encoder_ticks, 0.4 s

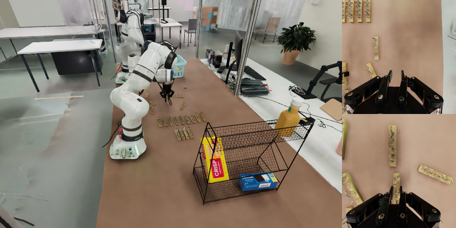R joints 36 42 27 -105 -29 142 -14, 312 37 13, 0 0 -100, 100 5 0, 23. L joints -44 15 -37 -142 27 162 -13, 50 13 83, 0 -17 -99, -100 1 0, 34. Camera 41 -1402 865, 17 81 -57, 98 -21 0
2453,2525,2350,859,1724,3659,1885,23,1545,2222,1630,430,2353,3894,1901,34

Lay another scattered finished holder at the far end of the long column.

2441,2496,2367,853,1740,3631,1878,0,1545,2222,1630,430,2353,3894,1901,34
